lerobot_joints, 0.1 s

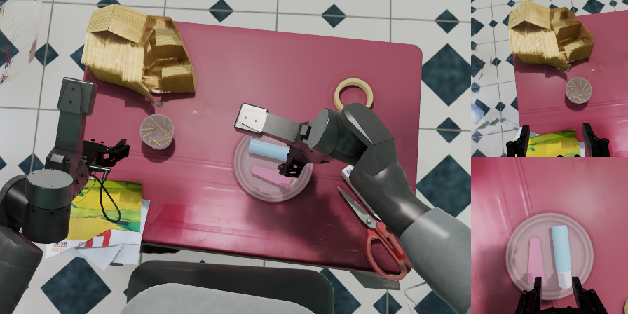R joints 28 27 -56 -78 -14 45 50, 400 -90 73, 10 24 -97, 96 -28 3, 40. L joints 17 31 12 -123 -51 58 33, 372 237 195, 57 -7 -82, -13 -99 0, 70. Camera 93 -13 1279, 24 2 -97, 7 -100 0
{"right_j1.pos": 28.3, "right_j2.pos": 26.6, "right_j3.pos": -55.8, "right_j4.pos": -77.7, "right_j5.pos": -13.8, "right_j6.pos": 44.7, "right_j7.pos": 50.4, "right_grip.pos": 58, "left_j1.pos": 16.9, "left_j2.pos": 31.2, "left_j3.pos": 12.3, "left_j4.pos": -122.8, "left_j5.pos": -51.3, "left_j6.pos": 58.2, "left_j7.pos": 33.5, "left_grip.pos": 100}

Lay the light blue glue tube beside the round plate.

{"right_j1.pos": 35.2, "right_j2.pos": 21.6, "right_j3.pos": -60.6, "right_j4.pos": -68.3, "right_j5.pos": -15.7, "right_j6.pos": 41.4, "right_j7.pos": 55.3, "right_grip.pos": 57, "left_j1.pos": 16.9, "left_j2.pos": 31.2, "left_j3.pos": 12.3, "left_j4.pos": -122.8, "left_j5.pos": -51.3, "left_j6.pos": 58.2, "left_j7.pos": 33.5, "left_grip.pos": 100}
